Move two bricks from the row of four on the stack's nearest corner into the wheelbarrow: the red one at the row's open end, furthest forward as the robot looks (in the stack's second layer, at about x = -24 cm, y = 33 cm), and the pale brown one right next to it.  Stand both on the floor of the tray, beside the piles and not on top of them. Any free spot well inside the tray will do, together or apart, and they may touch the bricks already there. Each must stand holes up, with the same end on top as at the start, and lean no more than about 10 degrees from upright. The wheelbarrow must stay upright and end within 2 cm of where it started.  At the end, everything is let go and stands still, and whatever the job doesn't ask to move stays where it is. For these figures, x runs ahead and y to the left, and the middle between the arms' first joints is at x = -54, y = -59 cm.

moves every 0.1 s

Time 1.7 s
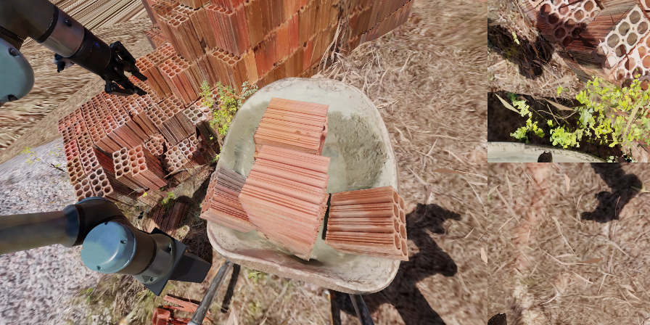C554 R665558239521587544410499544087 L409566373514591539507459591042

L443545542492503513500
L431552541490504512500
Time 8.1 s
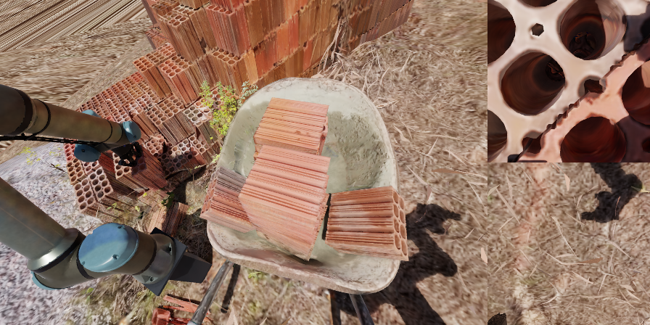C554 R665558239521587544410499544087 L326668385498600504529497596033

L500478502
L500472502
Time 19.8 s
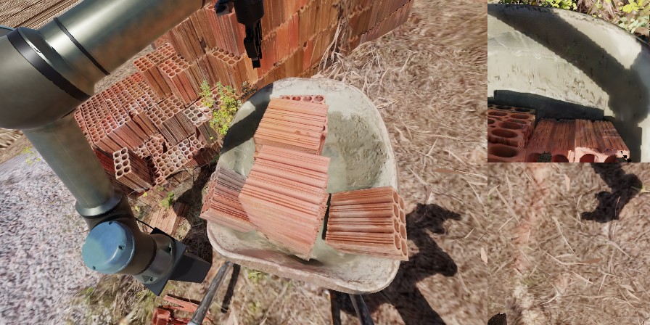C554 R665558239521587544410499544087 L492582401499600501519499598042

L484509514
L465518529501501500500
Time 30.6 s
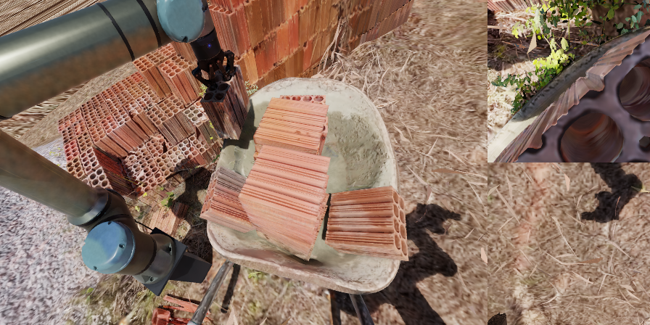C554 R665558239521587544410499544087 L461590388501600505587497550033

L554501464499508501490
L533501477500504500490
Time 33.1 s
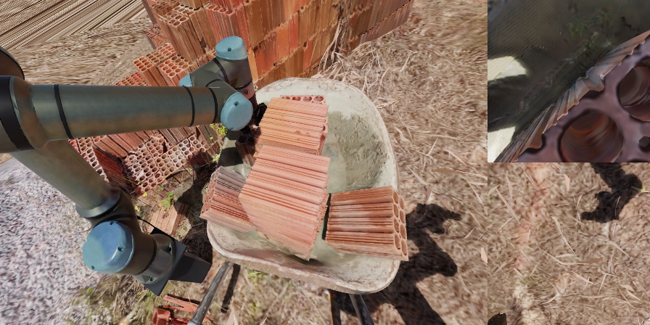C554 R665558239521587544410499544087 L478635378501600504590497543032

L499504499
L500503500
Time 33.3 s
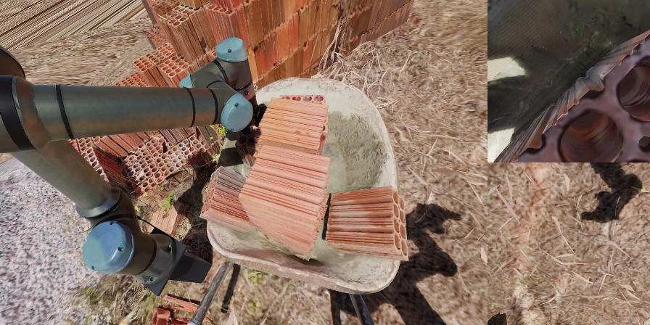C554 R665558239521587544410499544087 L478635378501600504590497543032

L500502500
hold
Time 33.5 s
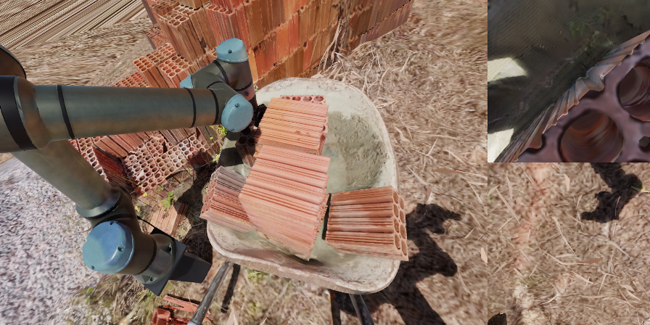C554 R665558239521587544410499544087 L478636378501600504590497543032

L500500500500500500514
L500500500500500500510
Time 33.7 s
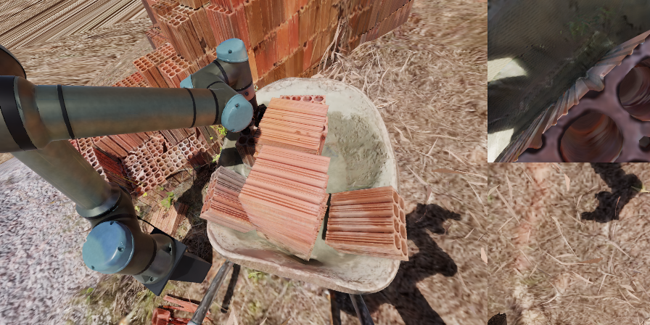C554 R665558239521587544410499544087 L478636378501600504590497543037

L500499500500500500510
hold
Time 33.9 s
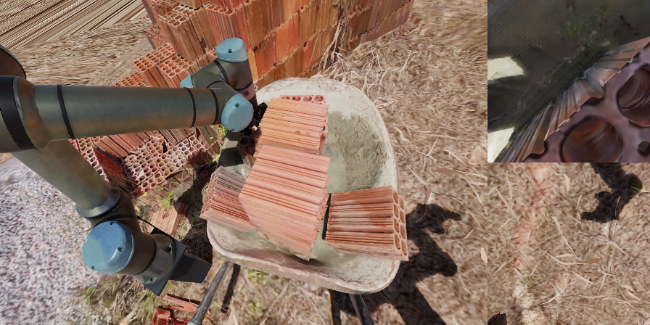C554 R665558239521587544410499544087 L479635378502600504590497543043

L498500499
L498499499
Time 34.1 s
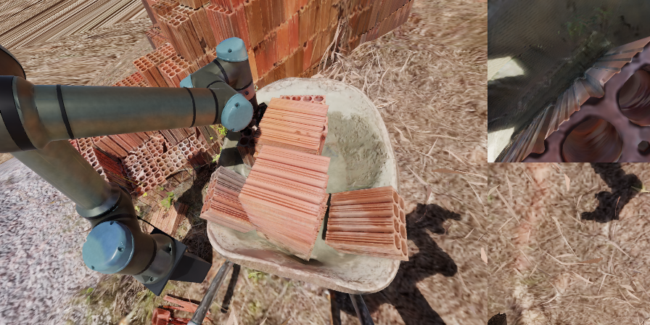C554 R665558239521587544410499544087 L478635378502600504590497543043

L498495499
L499491499
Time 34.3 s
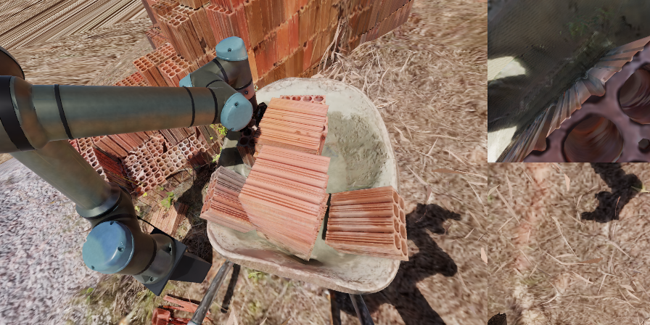C554 R665558239521587544410499544087 L478634378501600504590497543043

L499484499
L499480499
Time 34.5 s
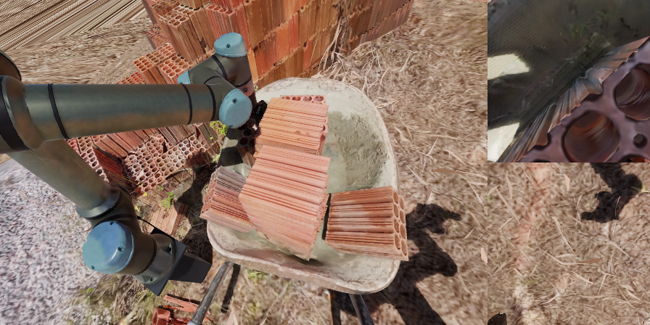C554 R665558239521587544410499544087 L478631378501600504590497543043

L499471499
L499464498
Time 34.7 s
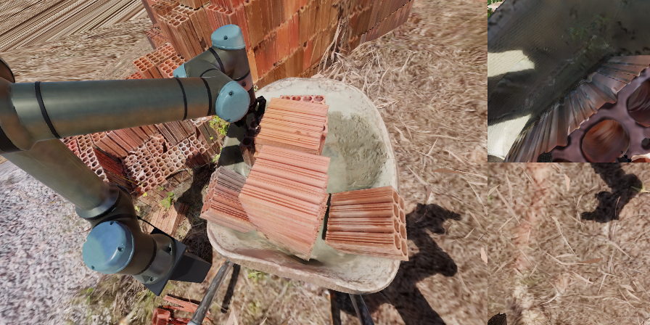C554 R665558239521587544410499544087 L478626377501600504590497543043

L496454498
L492450499
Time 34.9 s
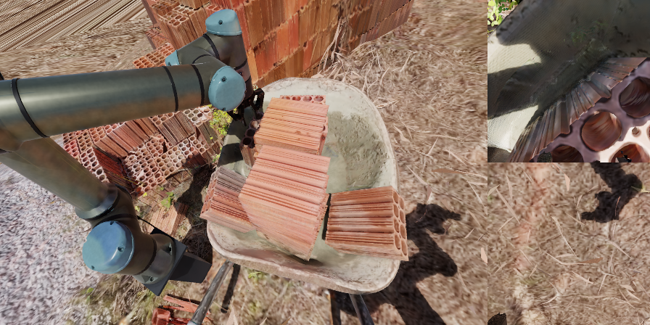C554 R665558239521587544410499544087 L477617377501600504590497543043

L489447500
L488447500
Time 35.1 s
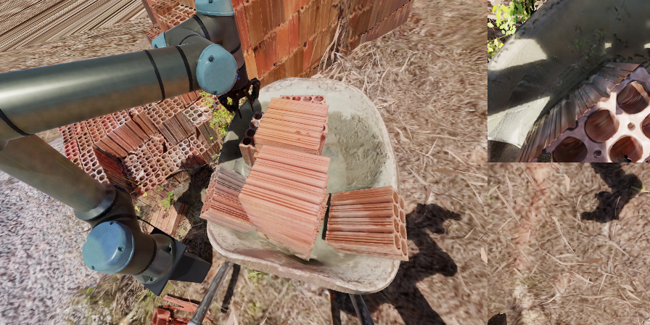C554 R665558239521587544410499544087 L476610377501600504590497543043

L492466500
L496486500
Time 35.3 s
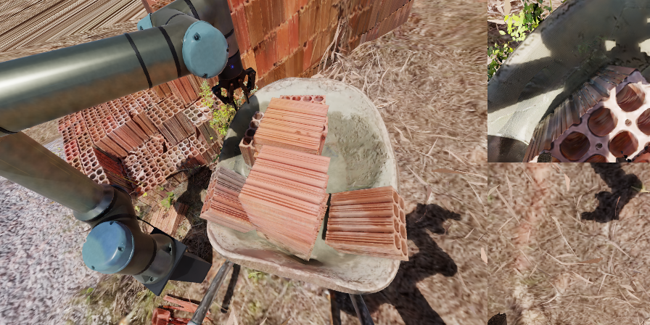C554 R665558239521587544410499544087 L474601377501600504590497543043

hold
hold
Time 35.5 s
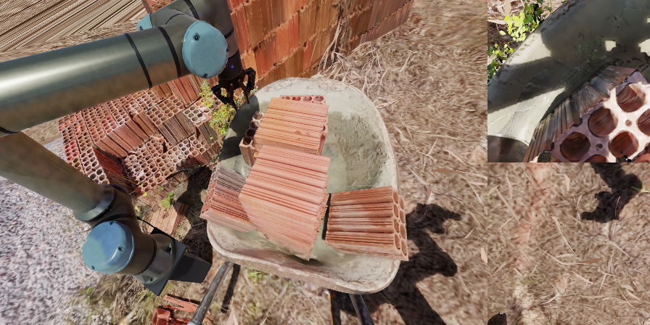C554 R665558239521587544410499544087 L474601377501600504590497543043

hold
hold
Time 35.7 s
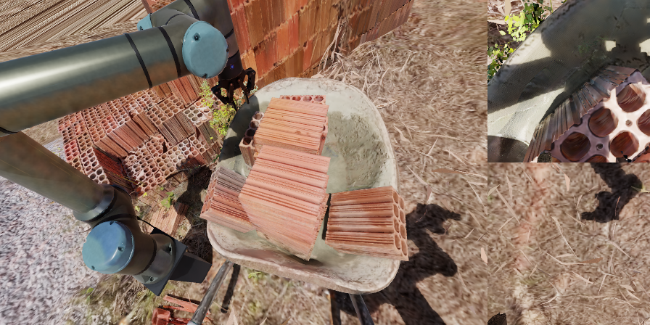C554 R665558239521587544410499544087 L474601377501600504590497543043

hold
hold
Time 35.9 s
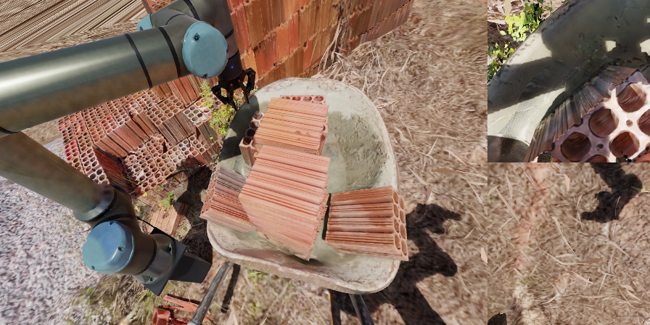C554 R665558239521587544410499544087 L474601377501600504590497543043

hold
hold
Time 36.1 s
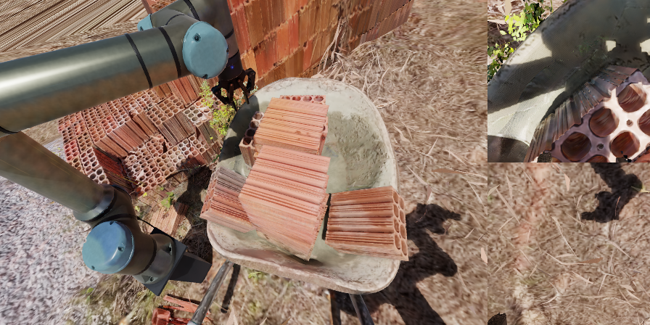C554 R665558239521587544410499544087 L474602377501600504590497543043

hold
hold
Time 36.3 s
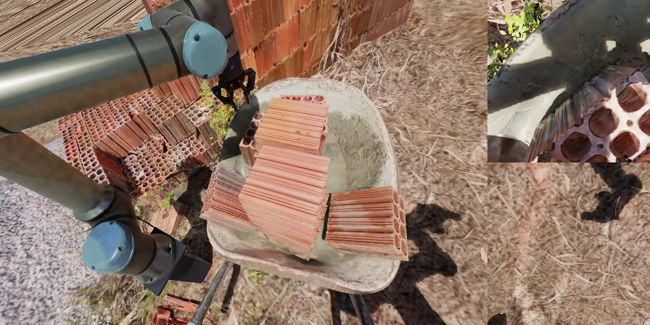C554 R665558239521587544410499544087 L474602377501600504590497543043

hold
hold
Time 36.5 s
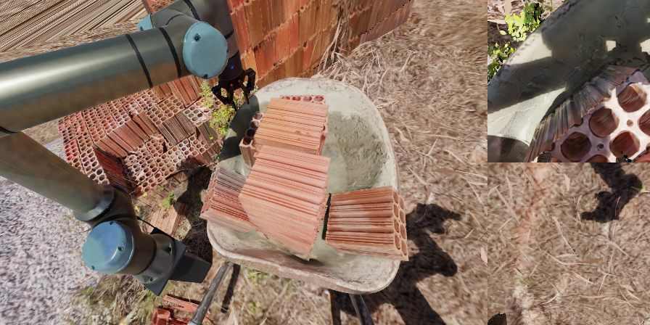C554 R665558239521587544410499544087 L474602377501600504590497543043

done
